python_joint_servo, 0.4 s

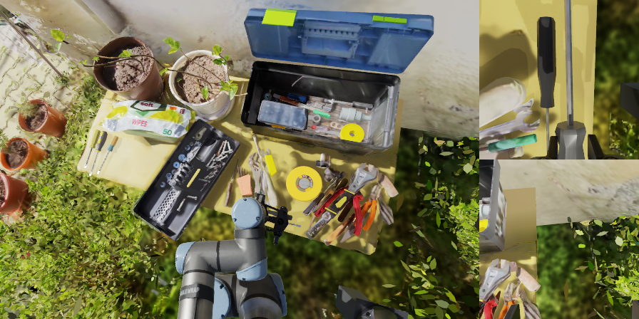R joints -71 -54 -111 -77 82 16, 379 -315 424, 49 1 -87, 1 -100 0, 88. L joints -72 -60 -150 -60 88 108, 259 192 73, 0 -4 -100, -100 1 0, 27. Camera 255 134 1118, 17 16 -97, 25 -96 -11
right.servo_j([-1.244, -0.941, -1.945, -1.343, 1.424, 0.273])
right.gripper.move(0.088)
left.servo_j([-1.261, -1.050, -2.613, -1.055, 1.538, 1.885])
left.gripper.move(0.027)

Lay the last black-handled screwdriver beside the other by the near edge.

left.servo_j([-1.257, -1.133, -2.674, -0.920, 1.539, 1.895])
left.gripper.move(0.038)
